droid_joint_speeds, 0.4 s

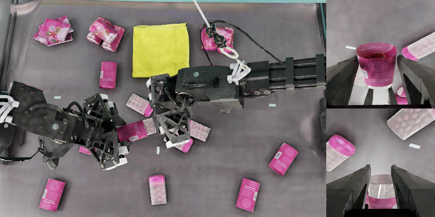R joints -4 24 3 8 50 153, 9 18 73, -9 24 -97, -95 -32 1, 21. L joints -9 -1 35 18 37 138, -22 97 73, 13 -35 -93, 94 34 1, 41. Camera -169 6 806, 28 1 -96, 2 -100 0

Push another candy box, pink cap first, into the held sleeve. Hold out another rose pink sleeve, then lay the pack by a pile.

[0.04, 0.15, -0.26, -0.02, 0.10, 0.06, 0.68, 0.00, 0.00, 0.00, 0.00, 0.00, 0.00, 0.53]
